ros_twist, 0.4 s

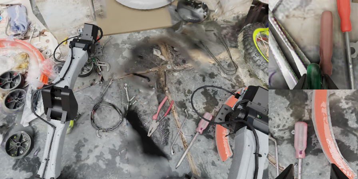R 233 -386 172, 28 -18 -94, -54 -84 -1, 42. L 628 164 34, 51 14 -85, 26 -97 0, 19. Camera 51 -50 859, 40 0 -91, -1 -100 0

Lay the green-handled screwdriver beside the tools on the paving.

right_twist: {linear: {x: 0.000, y: 0.000, z: 0.000}, angular: {x: 0.00, y: 0.00, z: 0.00}}
right_gripper: {position: 0.043}
left_twist: {linear: {x: 0.002, y: -0.001, z: 0.000}, angular: {x: 0.01, y: 0.01, z: 0.00}}
left_gripper: {position: 0.017}
